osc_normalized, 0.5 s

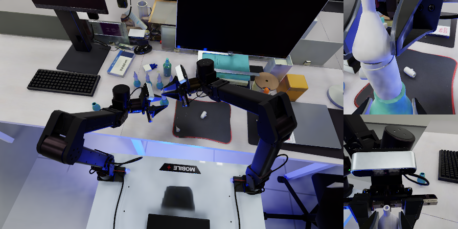R 286 85 219, -26 96 -12, 97 26 1, 19. L 281 88 149, 32 -93 -17, -95 -32 1, 38. Camera -156 32 819, 49 2 -87, 7 -100 1

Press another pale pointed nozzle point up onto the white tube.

[-0.004, -0.016, -0.001, -0.099, -0.038, -0.007, 1.00, 0.000, 0.002, -0.008, 0.006, 0.011, 0.007, 1.00]
